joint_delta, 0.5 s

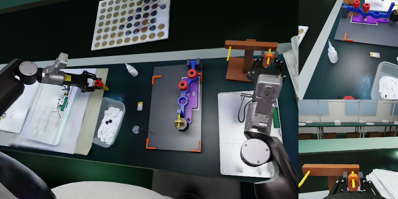R joints -24 30 -9 -123 23 2 -34, 449 -288 202, 99 -17 -1, -17 -99 0, 23. L joints -79 63 108 -63 -50 -12 -63, 445 325 76, 13 -66 -74, -98 -20 0, 30. Camera 145 -199 773, 29 36 -89, 11 -93 -34

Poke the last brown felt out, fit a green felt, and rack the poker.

R502500500503500499501517 L500499500500500500502470
